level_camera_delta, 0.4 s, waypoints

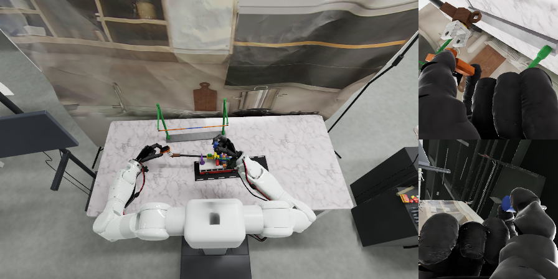R 11 872 508, -43 -79 -44, 58 13 -80, 13, tips 8 -150 194, -4 -159 183, -12 -132 120, 20 -127 119, 24 -145 107. L -315 1199 654, 99 11 12, -13 13 98, 24, tips -11 141 208, -6 167 193, -15 134 118, 3 130 110, 11 131 104. Camera 1382, -2 85 52, 100 2 0

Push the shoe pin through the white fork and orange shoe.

R484495507493494501487t500500500i500500500r500500500 L500499500501500501476t499500500i500500500r500500500
